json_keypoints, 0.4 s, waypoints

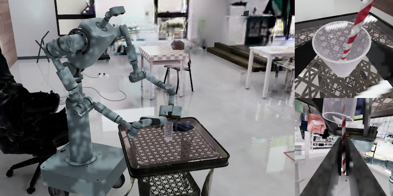R 510 -7 169, 28 94 -21, -96 24 -16, 4. L 537 11 90, 17 -84 -51, -98 -20 0, 88. Camera 995 -1677 943, -32 88 -34, 94 34 0
{"right": {"points": [477.3, -120.1, 193.8, 521.9, -10.4, 171.0, 498.8, -4.4, 167.1]}, "left": {"points": [516.4, 111.9, 151.9, 484.1, 0.3, 90.1, 589.9, 21.8, 90.3]}}

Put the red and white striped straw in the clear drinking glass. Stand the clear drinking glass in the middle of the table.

{"right": {"points": [477.1, -119.5, 192.7, 538.5, -14.0, 172.9, 481.5, 0.6, 163.3]}, "left": {"points": [516.4, 111.9, 151.9, 484.4, 0.4, 90.1, 589.6, 21.7, 90.3]}}
